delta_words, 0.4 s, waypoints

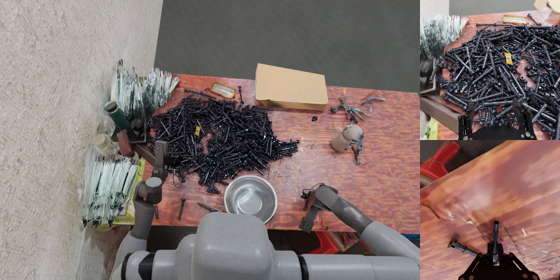R 440 1199 299, 13 97 22, -88 1 47, 8. L -185 1089 474, 16 58 80, 98 -3 -18, 70. Camera 1217, -1 89 45, 100 1 0

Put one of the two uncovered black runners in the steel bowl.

R left 10 up 62 away 1 tipaway 0 close 7
